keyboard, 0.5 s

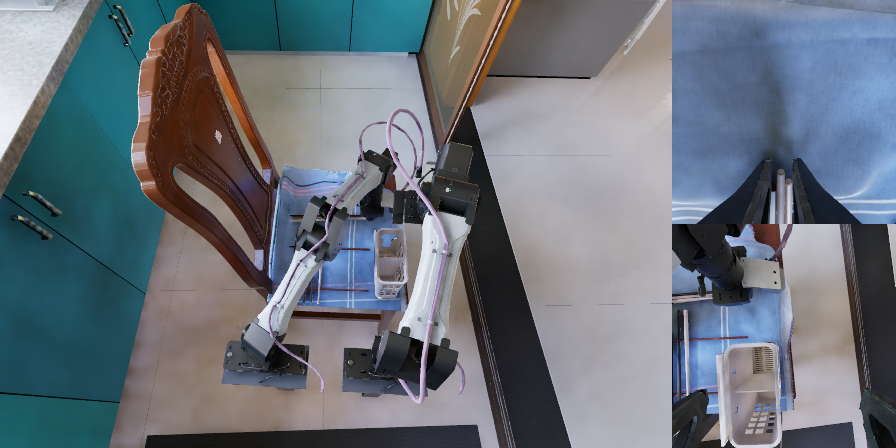R 189 659 411, 4 89 46, 100 0 -8, 90. L 107 943 573, 3 100 -3, 0 -3 -100, 12. Camera 970, 0 87 50, 100 0 0

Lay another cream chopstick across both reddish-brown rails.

L> x12
